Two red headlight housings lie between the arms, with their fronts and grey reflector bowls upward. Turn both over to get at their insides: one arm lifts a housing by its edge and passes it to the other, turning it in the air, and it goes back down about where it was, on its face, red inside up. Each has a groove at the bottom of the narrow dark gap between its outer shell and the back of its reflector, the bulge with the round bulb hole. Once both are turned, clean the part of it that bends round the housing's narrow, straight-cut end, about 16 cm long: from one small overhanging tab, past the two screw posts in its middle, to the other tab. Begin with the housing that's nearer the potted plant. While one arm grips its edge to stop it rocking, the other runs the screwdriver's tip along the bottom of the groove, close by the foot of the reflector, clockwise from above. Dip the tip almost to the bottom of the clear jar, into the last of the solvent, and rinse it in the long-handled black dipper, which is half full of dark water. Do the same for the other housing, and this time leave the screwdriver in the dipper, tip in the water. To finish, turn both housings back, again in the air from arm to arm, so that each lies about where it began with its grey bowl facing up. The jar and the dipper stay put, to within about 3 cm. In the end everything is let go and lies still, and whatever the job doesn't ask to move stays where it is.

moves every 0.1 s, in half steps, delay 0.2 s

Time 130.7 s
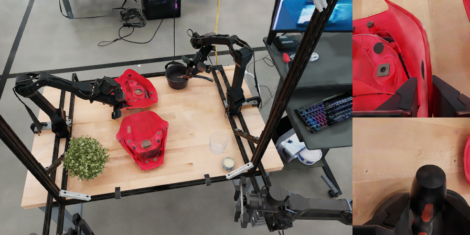C552 R520767530449579467418443489023 L441771479565571528508531405007

R493498495
R484498489
R479498484
R479498484
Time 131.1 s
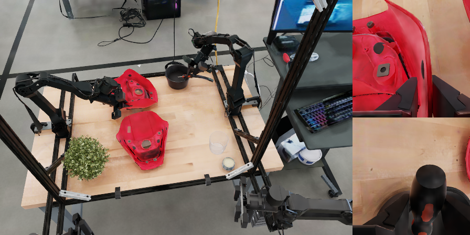C552 R520767529449579467418443489023 L441771479565571528508531405007

R488498492
R498498500
R506502513
R509506517
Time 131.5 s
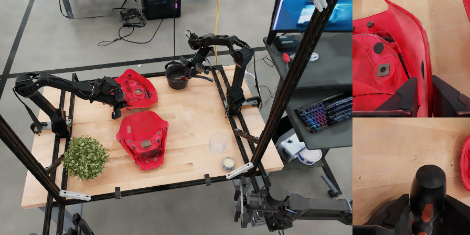C552 R517767527449579467418443490023 L441771479565571528508531405007

R506504511
R497506509
R493508507
R494510509
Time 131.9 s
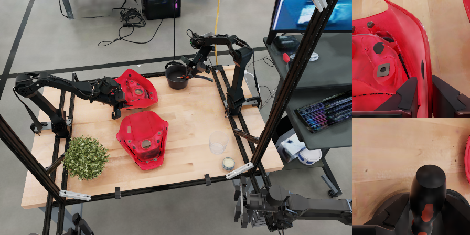C552 R518768529449580467418443489023 L441771479565571528508531405007

R495506505
R495504505
R495504505
R495506505
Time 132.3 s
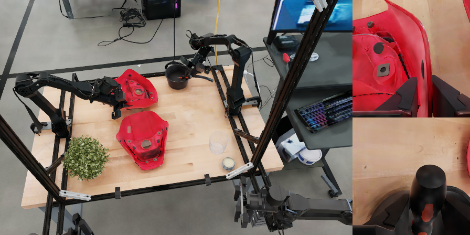C552 R518770531449580467418443489023 L441771479565571528508531405007

R496504503
R496504503
R497504505
R496502503
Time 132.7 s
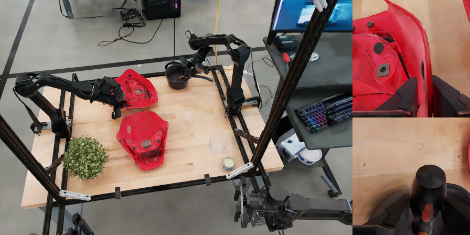C552 R517771531449580467418443489023 L441771479565571528508531405007

hold
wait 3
R498500502502500502527
R500500502502500502527
R500500500500500500523
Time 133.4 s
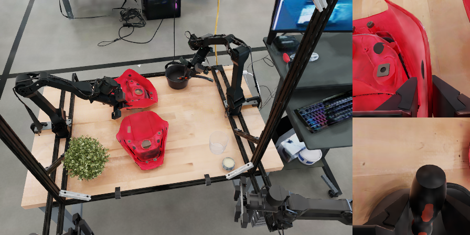C552 R516771532449579467418443489025 L441771479565571528508531405007

R500500498500500500505
hold
hold
hold
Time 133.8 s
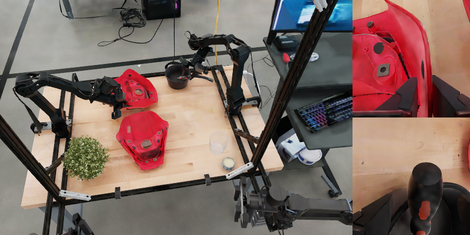C552 R516771531449579467419443489048 L441771479565571528508531405007

R509484504 L502480502
R518470509 L502462502502498498494
R523460514 L500442502495500495494
R521460514 L498434502488500492494
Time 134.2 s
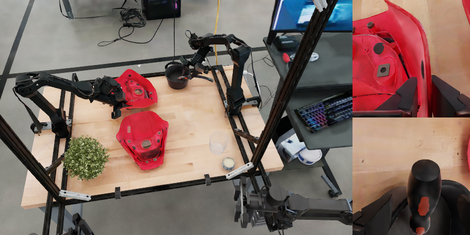C552 R518769533449579468419443489048 L441768479564572527508529405007

R520456511 L499440504479502487494
R518454509502502500500 L500452502471504485494
R502456500507506503500 L499458504467504484494
R486458492512508508500 L500460500466504482494
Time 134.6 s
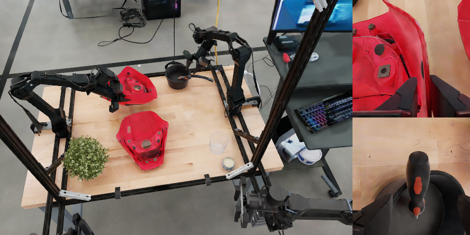C552 R522760535448579468419443489048 L440758480569570518510516402007

R475464488514508510500 L500460500466504482494
R471468487514510510500 L498462502465504484494
R469472487514510510500 L498458502465504484494
R471472485512510510500 L496460503465504484494
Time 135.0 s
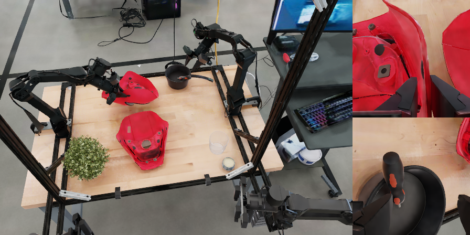C552 R518753533442579478421439488048 L440751480577564500509490401007

R473470487512510510500 L498456502467504484494
R475468486514510510500 L498456500467504484494
R477472488514512510500 L498454500465504484494
R478474490514512510500 L496456503465502484494
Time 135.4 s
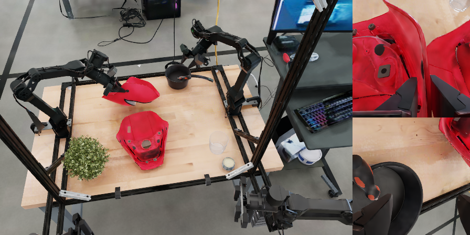C552 R512747531436576490425435488048 L440743481583554484505465407007

R482482493511508506500 L498462502471502485494
R487490496511506504500 L498468502475502488494
R489494496509506504500 L498472502480504491494
R491496497505506503500 L498476502486504492494
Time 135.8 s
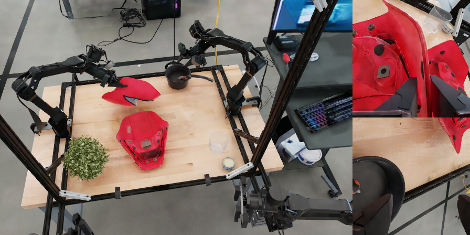C552 R509743529433574500427433486048 L439736482587541474501445417007

R493496497505504503500 L498480500489502494494
R493500497507504503500 L498480500487502494494
R491500497507504505500 L498480502486502492494
R494500499505504503500 L498480502488502492494
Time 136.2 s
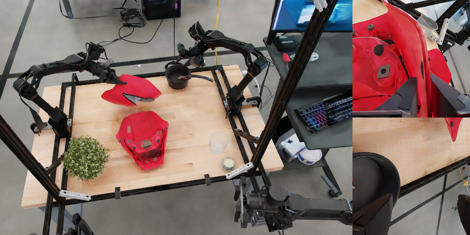C552 R507743528431572506428432486048 L439733482588535469498436423007

R496500499505504503500 L498484500491502494494
R496500499 L498488500491502496494
R496502499504504501500 L498488500491502497494
R493500497505504503500 L498486500491504497494
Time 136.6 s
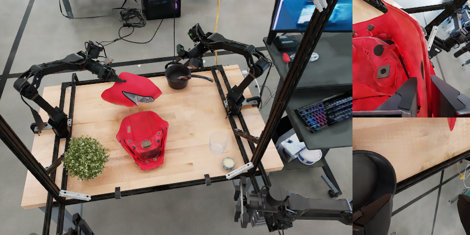C552 R506743528430570510429431485048 L438730483589529466495430428007

R493500497505504503500 L498486500493504495494
R494502499505502503500 L498486500493502495494
R494502499505502503500 L496488501491502496494
R496502499505504503500 L496488501491502497494
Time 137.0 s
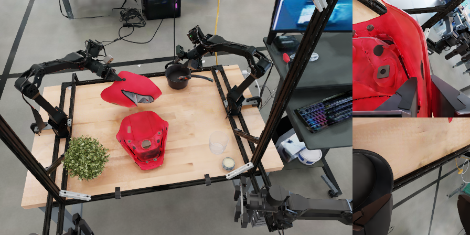C552 R505743528429569514430431485048 L438728483589525463493427432007

L498490500
R495502497503504504500 L498490500495502497494
R493504497505504505500 L498490500493502495494
R491504496507504507500 L496488501491502496494
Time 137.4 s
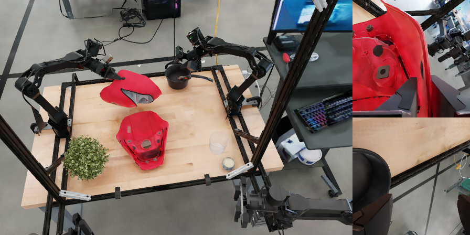C552 R504743527428567516431429484048 L438727483589523461492424436007

R493502497507504505500 L496490501493502497494
L498492498
L500496500
hold
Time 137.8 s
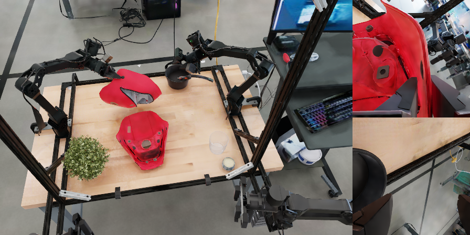C552 R502744527426564521433428483048 L437725483589519460490421440007

hold
L500494498
hold
hold
hold
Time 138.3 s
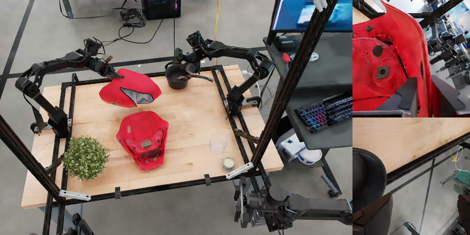C552 R502744527426564521433428483048 L437725483589519459490421440007

hold
R486506488496494503500
R449524454491480506500
R416548409483464507500
R408562376479456508500
R424558374479458506500
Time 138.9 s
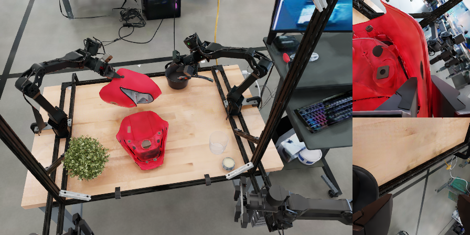C552 R494749518422563508437425479048 L437725483589519459489421440007

R455542409486470503500
R482518459494486501500
R497504492
hold
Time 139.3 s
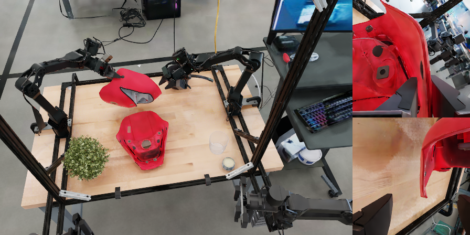C552 R483757500421560486444421475048 L437725483589519459489421440007

hold
hold
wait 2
R487510496500500502477
R473520495500500502477
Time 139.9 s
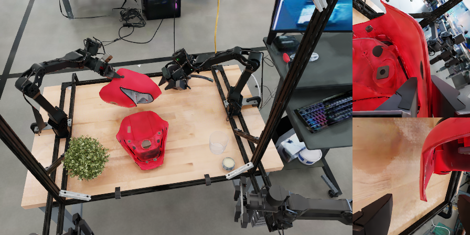C552 R483757500421560486444421475048 L437725483589519459489421440007

R466522494500500500486
R467522496
R479514498
R483512497
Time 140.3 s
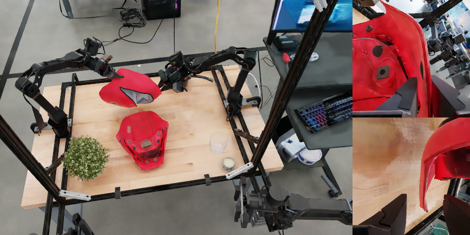C552 R477762499421560485445421475026 L437725483589519459489421440007

R481512497
R481514497
R488510500
R490506500
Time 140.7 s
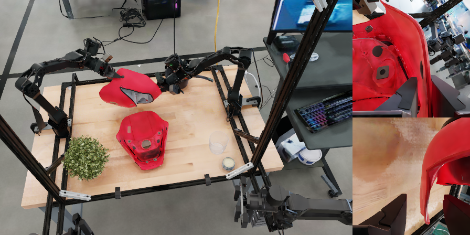C552 R474764498421560485445421474026 L437725483589519459489421440007

R490506500
R490506500
R491506497
R491506497
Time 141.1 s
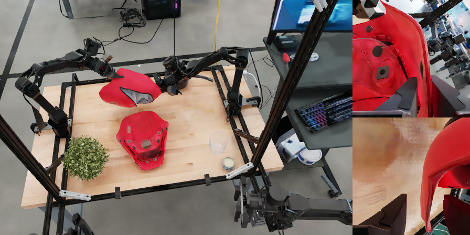C552 R472766498421560485445421474026 L437725483589519459489421440007

R492506499
R494506499
R496502499
hold
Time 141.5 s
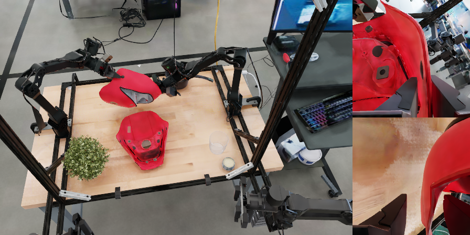C552 R470767497421560485445421474026 L437725483589519459489421440007

hold
hold
hold
R500500502500500502473
R500500502500500502473
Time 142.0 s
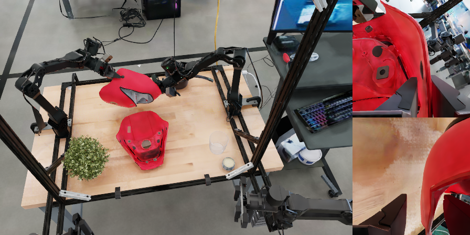C552 R470767497421560485445421475026 L437725483589519459489421440007

R500500500500500500485
R500502500500500500495
R500502500500500500495
R500500500500500500495
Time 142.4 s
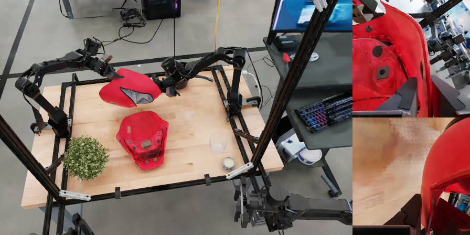C552 R470767497421559485445420474005 L437725483589519459489421440007

hold
hold
hold
hold
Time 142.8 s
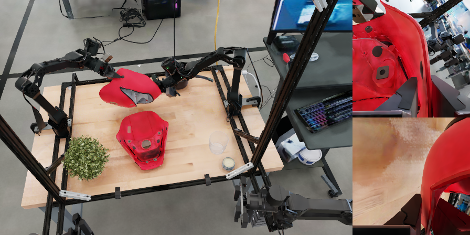C552 R470767497421559485445420474005 L437725483589519459489421440007

L500504502500500500520
L501504504500498502520
L491502506498500502516
L479500510
L475498511
L475496511
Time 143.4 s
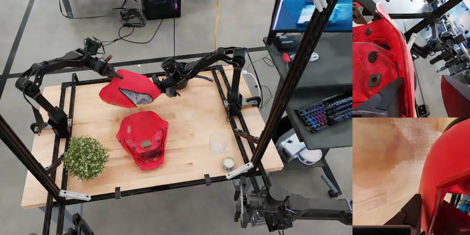C552 R470768497421560485444421474005 L435725484589519459490420440026

L475496511
L474496511
L477496510
L470482505504498497500
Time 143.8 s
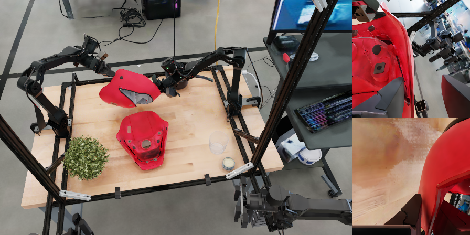C552 R470767497421560485444421474005 L430723486589519459489421440026

L462466501507496495500
L469460487515498495500
L481462475524500496500
L494474477526506495500
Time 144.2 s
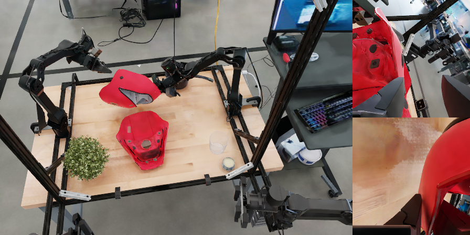C552 R470768497421560485444421474005 L423717486590518461487425435026

L499486482523510494500
L499490486522512496500
L497488484518510497500
L498494490508506501500
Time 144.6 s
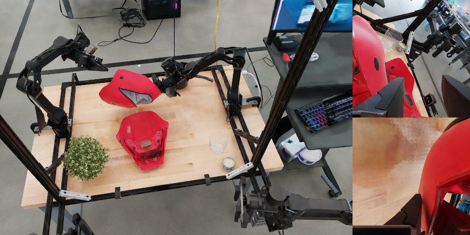C552 R470768497421560485444421474005 L423712482589521459480438424026

hold
L500504502
L500504502
hold
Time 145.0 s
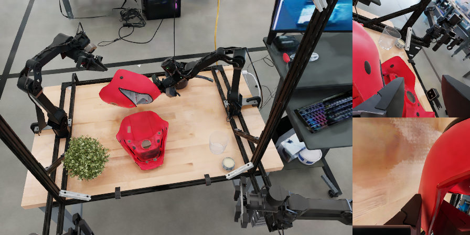C552 R470768497421560485444421474005 L422711481588523457477441422026

hold
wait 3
R500500502494500499495 L501508492508504499500
R500498502489502496495 L503514485516508497500
R498496502482502493495 L504520479520510498500
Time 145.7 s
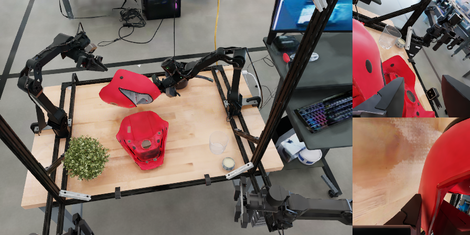C552 R470768497421560485444421475005 L422712481587523457477442422026

R496494503481502493495 L504522477520510498500
R498494502485500495495 L501518482516508499500
R498492502482502493495 L501518482514510499500
R498490502476502492495 L502520479516512499500
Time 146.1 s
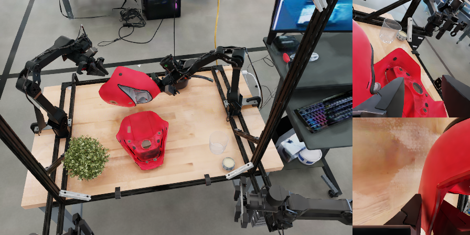C552 R470767498424561480440421486005 L423716476585528454471453417026

R498490502476502492495 L503518481516510497500
R498490502476502492495 L501518484516510497500
R498488502476502490495 L501520482516510497500
R500492502478502492495 L501518482514510499500
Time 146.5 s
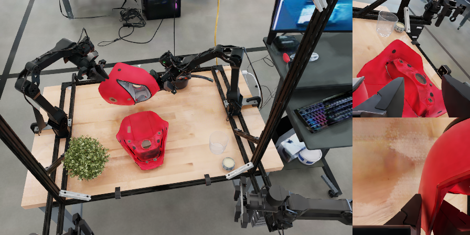C552 R470765499427562472436424499005 L423719473582532452464462415026

R501490504478504492495 L503518481514510499500
R501490504476504490495 L502520479516512497500
R501490504476502492495 L503520481516512497500
R500492502476502492495 L503520481516512497500
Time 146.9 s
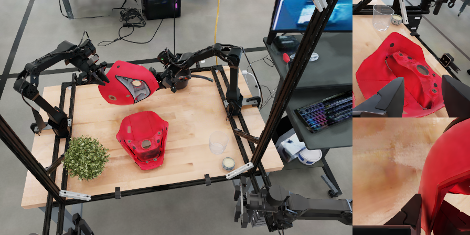C552 R470764499430562464431429514005 L424723469578536449457472414026

R502492502476502490495 L502520479516512499500
R502490502476504492495 L501520482514512499500
R500492502478502492495 L501520482514512497500
R500494502476502492495 L503522481514512497500
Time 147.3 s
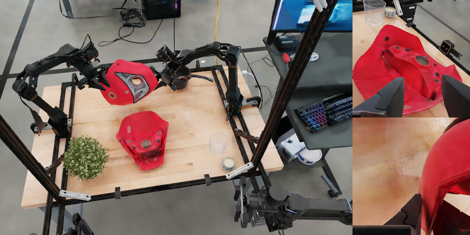C552 R471762500433559456427437527005 L424727465574541446449482416026

R500494500476502490495 L504522479514512497500
R500496500476502492496 L503522481514512497500
R500498500476502490496 L502522479514514497500
R500498500476502490496 L503522481514514497500
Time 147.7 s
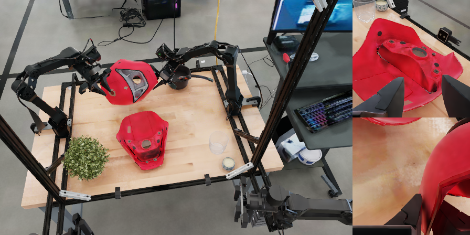C552 R471761500435556449424447538005 L425731461570544444442490419026

R500498500478502492496 L502522479514514497500
R500498500478502492496 L503524481514512497500
R500498498476502490496 L504522479514512497500
R500498500476502490496 L504522479514514497500
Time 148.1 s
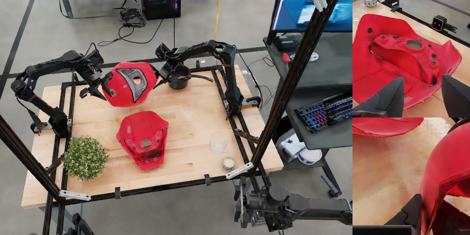C552 R471761500437551442422459548005 L425735457566549442434499425026

R500498500476502490496 L502524479514514497500
R500496500478502492496 L503524481512514498500
R500496500476502492496 L503524481512514500500
R500498500476502490496 L503522481514514497500
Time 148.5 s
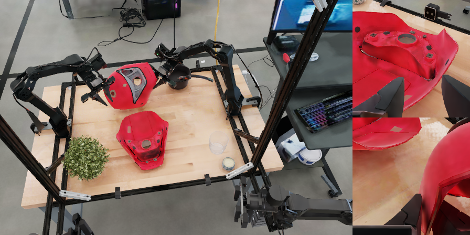C552 R471761500439546435421474556005 L426740454561553441428507431026

R500496500478502490496 L502522479514514497500
R500494498478502490496 L502524479514514497500
R500494500476502490496 L502522479514514497500
R502494500476502490496 L503524481514512497500
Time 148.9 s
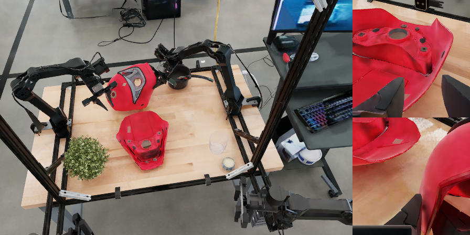C552 R471761500440540430421488561005 L427744450556558440421514440026

R502494500478502490496 L503524481514512497500
R500494502476502490496 L503524481512514500500
R500494502478502490496 L503522481512514500500
R500500502478502490496 L503520483512514498500
